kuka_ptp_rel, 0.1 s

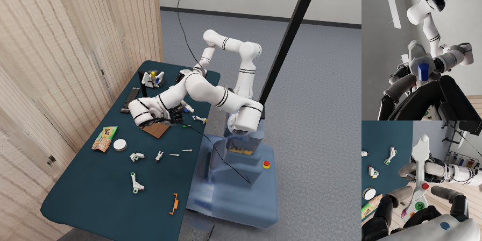R joints 60 -81 24 -100 69 -67 -198, 293 104 410, 25 85 -46, -12 50 86, 30, tips 14 94 121, 4 123 151, -8 77 94, -25 82 78, -43 76 77. L joints -99 -55 57 -59 133 102 -172, 273 135 385, -39 -87 30, 20 -40 -90, 14, tips 17 97 112, 44 111 139, 34 76 79, 51 74 70, 61 81 51. Camera 133 785 1053, 15 -63 -76, -97 -24 0

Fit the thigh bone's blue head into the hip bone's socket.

R: PTP_REL {A1 0.16, A2 -0.61, A3 0.19, A4 0.46, A5 0.04, A6 0.30, A7 -0.12}
R: GRIP(38.6)
L: GRIP(0.0)
